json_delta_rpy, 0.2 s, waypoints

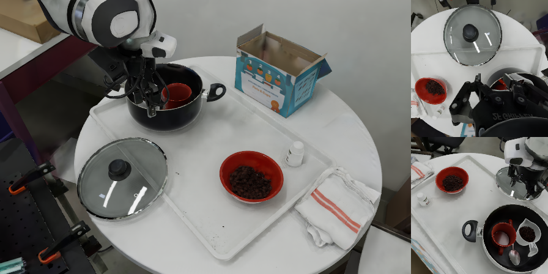R 485 77 151, -5 -4 -100, 3 100 -5, 62. Camera 197 -524 711, 44 54 -72, 78 -62 2

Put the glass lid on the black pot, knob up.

{"arm": {"position": {"x": -46.5, "y": -20.4, "z": 0.2}, "rotation": {"roll": 1.8, "pitch": 0.2, "yaw": 1.0}, "grip": 0.83}}
